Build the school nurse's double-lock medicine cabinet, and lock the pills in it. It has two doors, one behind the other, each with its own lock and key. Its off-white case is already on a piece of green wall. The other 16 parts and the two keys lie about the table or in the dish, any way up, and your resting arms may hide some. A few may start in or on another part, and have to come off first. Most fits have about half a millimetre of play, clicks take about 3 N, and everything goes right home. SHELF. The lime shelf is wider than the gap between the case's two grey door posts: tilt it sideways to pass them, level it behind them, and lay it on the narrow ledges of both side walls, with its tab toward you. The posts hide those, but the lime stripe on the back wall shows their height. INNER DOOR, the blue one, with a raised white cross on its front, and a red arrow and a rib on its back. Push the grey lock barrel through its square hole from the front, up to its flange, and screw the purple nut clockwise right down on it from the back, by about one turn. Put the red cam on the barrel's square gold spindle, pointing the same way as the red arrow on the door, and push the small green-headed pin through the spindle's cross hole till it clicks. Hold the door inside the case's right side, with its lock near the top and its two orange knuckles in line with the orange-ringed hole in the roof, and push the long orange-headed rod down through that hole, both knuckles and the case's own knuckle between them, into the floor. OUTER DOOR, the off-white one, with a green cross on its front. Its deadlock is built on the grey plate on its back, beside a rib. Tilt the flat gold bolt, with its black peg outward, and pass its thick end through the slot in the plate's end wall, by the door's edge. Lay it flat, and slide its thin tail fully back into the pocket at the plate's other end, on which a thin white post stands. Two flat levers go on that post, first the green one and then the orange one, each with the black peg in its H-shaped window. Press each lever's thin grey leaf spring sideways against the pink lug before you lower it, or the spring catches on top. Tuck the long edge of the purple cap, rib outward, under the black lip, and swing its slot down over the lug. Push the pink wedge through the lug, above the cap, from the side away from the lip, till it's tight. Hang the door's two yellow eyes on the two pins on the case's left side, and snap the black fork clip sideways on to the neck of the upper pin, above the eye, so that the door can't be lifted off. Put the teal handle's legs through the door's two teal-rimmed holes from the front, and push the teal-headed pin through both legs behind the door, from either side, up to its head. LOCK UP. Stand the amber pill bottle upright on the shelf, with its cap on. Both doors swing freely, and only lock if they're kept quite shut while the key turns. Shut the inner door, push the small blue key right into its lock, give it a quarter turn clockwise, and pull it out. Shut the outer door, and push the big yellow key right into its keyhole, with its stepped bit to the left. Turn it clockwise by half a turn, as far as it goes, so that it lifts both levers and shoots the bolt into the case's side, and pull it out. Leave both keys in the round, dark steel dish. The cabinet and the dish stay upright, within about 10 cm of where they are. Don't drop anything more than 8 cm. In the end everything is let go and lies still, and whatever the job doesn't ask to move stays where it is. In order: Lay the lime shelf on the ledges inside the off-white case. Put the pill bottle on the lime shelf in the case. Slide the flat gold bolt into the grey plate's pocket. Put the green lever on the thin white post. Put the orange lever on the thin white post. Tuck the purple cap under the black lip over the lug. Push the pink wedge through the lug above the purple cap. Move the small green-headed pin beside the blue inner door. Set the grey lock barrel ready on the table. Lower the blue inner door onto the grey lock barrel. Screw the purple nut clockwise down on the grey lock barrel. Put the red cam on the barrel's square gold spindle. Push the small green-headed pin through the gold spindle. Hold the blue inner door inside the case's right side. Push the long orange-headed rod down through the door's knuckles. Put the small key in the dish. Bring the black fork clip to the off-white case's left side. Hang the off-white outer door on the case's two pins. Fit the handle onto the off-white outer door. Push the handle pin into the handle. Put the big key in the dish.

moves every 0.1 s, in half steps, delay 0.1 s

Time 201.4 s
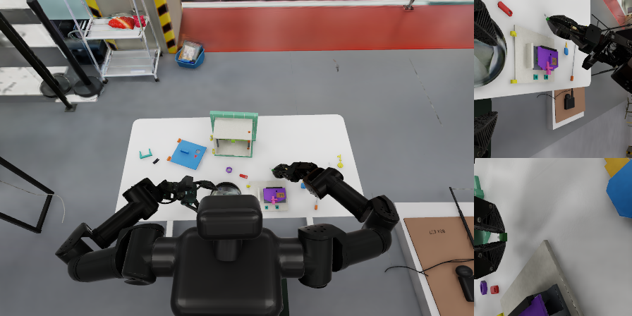C560 R543806406443571541441499419011e611721310 L482780356586551501501499400083e375729287

R436472501502496500490
R426490504
R419498501500496502490
R450498501
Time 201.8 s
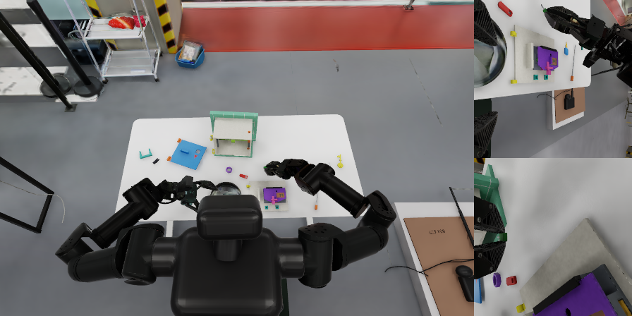C560 R531802406443571541442500419011e609722313 L482780356586551501501499400083e375729287

R450498501500496502490
R440502502
R424500503500496502490
R452498501
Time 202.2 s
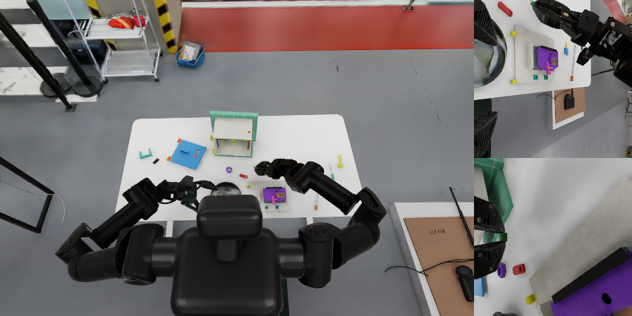C560 R519802406441571539444499417011e604726317 L482780356586551501501499400083e375729287

R454500502
R442502504500498498490
R422500503
R454498504
